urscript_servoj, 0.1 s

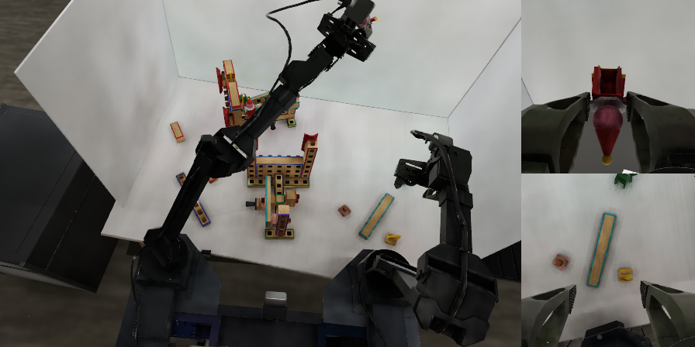R joints -21 -32 43 1 68 -1, 214 -357 246, 16 -5 -99, -35 -94 -1, 66. L joints -43 40 -59 23 28 -10, 564 -182 495, 84 -53 -13, 54 81 22, 34. Camera -197 31 996, 50 3 -87, 7 -100 1
servoj([-0.3602, -0.5612, 0.7497, 0.0251, 1.1927, -0.0140]) # right
rq_move(6) # right
servoj([-0.7525, 0.6905, -1.0241, 0.3966, 0.4881, -0.1795]) # left
rq_move(129) # left

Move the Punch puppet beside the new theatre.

servoj([-0.3483, -0.5568, 0.7177, 0.0273, 1.1848, -0.0269]) # right
rq_move(2) # right
servoj([-0.7746, 0.6892, -1.0405, 0.4155, 0.4918, -0.2260]) # left
rq_move(255) # left
